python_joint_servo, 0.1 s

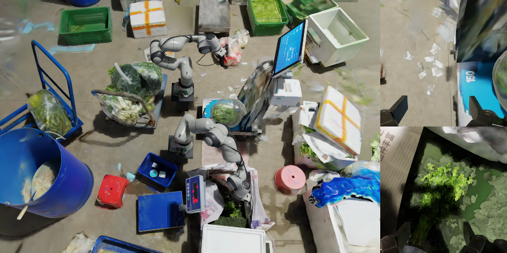R joints -21 44 -30 -106 8 148 -76, 405 -823 303, -14 -22 -97, 45 -88 14, 78. L joints 4 -63 5 -163 3 125 8, 345 359 657, 43 2 -90, -2 -100 -3, 88. Camera 50 -1195 2413, 0 45 -89, 100 2 1
right.servo_j([-0.358, 0.762, -0.518, -1.845, 0.145, 2.575, -1.319])
right.gripper.move(0.078)
left.servo_j([0.070, -1.105, 0.084, -2.846, 0.052, 2.180, 0.142])
left.gripper.move(0.088)

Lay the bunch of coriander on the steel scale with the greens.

right.servo_j([-0.350, 0.780, -0.528, -1.834, 0.144, 2.564, -1.285])
right.gripper.move(0.079)
